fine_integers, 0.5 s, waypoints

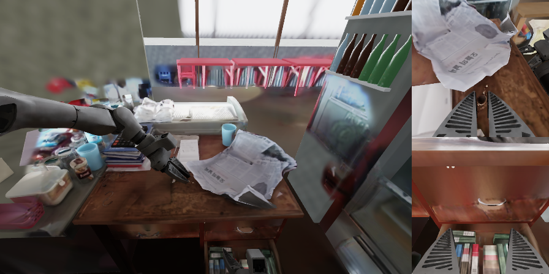R 328 -117 -135, 78 1 -62, 1 -100 0, 119. L 535 97 32, -6 -64 -77, -100 9 0, 23. Base. Camera 43 25 551, 84 -1 -54, -1 -100 1
32761,-11670,-13487,-28253,-128,-13689,11902,53522,9685,3226,17261,-18879,6203,2320,0,0,0

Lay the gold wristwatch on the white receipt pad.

32835,-11703,-13538,-28243,-91,-13617,11902,61557,12591,6226,21495,-15175,7991,2024,0,0,14
